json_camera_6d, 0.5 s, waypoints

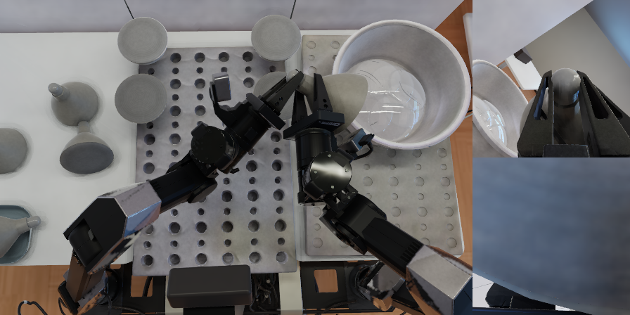R 122 -119 607, -3 -97 25, -40 24 88, 50. L 97 -133 601, 67 -73 -14, 16 33 -93, 23. Camera 868, 1 -20 -98
{"right": {"position": [0.122, -0.119, 0.607], "rotation": [0.916, 0.074, 0.394, -0.400, 0.240, 0.885], "gripper": 0.050}, "left": {"position": [0.097, -0.133, 0.601], "rotation": [-0.723, -0.600, -0.342, 0.163, 0.333, -0.929], "gripper": 0.023}}

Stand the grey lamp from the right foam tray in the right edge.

{"right": {"position": [0.121, -0.124, 0.609], "rotation": [0.916, 0.071, 0.395, -0.400, 0.242, 0.884], "gripper": 0.000}, "left": {"position": [0.097, -0.133, 0.603], "rotation": [-0.722, -0.599, -0.346, 0.168, 0.334, -0.927], "gripper": 0.000}}
